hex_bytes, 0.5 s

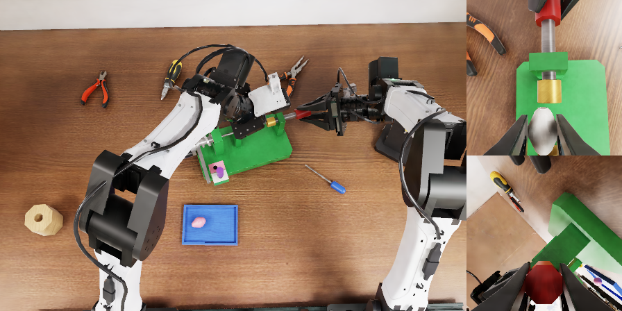R 159 801 414, -90 42 13, 23 70 -68, 22. L 55 778 387, 48 85 22, 30 7 -95, 21. Camera 883, 0 93 36, 100 1 0

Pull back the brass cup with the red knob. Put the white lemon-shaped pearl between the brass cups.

8067FE7FD800800800E957FB804801800800800EC6
